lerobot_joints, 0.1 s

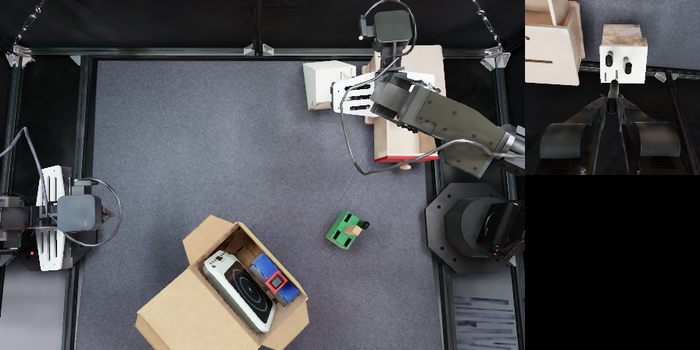R joints -26 -11 10 -25 74 62, 243 -181 249, 47 3 -88, -10 100 -2, 10. L joints 1 -48 41 2 71 -4, 17 267 228, 4 -45 -89, 99 10 -1, 0. Camera -3 -1 857, 14 0 -99, 0 -100 0
{"right_j1.pos": -26.3, "right_j2.pos": -10.7, "right_j3.pos": 10.2, "right_j4.pos": -24.8, "right_j5.pos": 74.0, "right_j6.pos": 62.2, "right_grip.pos": 18, "left_j1.pos": 0.9, "left_j2.pos": -48.3, "left_j3.pos": 40.8, "left_j4.pos": 2.0, "left_j5.pos": 70.8, "left_j6.pos": -4.3, "left_grip.pos": 0}

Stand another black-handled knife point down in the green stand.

{"right_j1.pos": -22.2, "right_j2.pos": -13.6, "right_j3.pos": 3.2, "right_j4.pos": -22.3, "right_j5.pos": 83.9, "right_j6.pos": 66.9, "right_grip.pos": 0, "left_j1.pos": 0.9, "left_j2.pos": -48.3, "left_j3.pos": 40.8, "left_j4.pos": 2.0, "left_j5.pos": 70.8, "left_j6.pos": -4.3, "left_grip.pos": 0}
